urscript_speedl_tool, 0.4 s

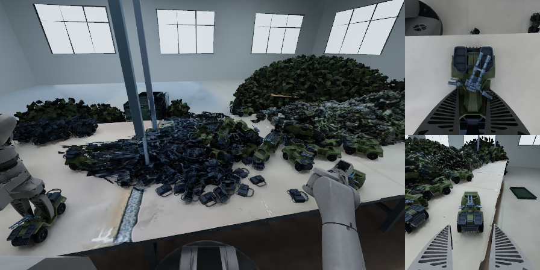R 606 518 529, 74 49 46, 53 -1 -85, 88. L -613 558 411, -1 100 2, -99 -1 -15, 58. Base. Camera 605, 0 46 89, 100 0 0

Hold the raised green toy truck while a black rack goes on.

speedl(in_tool([-0.005, -0.008, 0.097, -0.02, -0.21, 0.01]), a=5) # right
rq_move(65) # right
speedl(in_tool([0.003, 0.005, -0.068, -0.01, 0.01, 0.01]), a=5) # left
rq_move(127) # left
set_base([0.000, 0.000, 0.000])
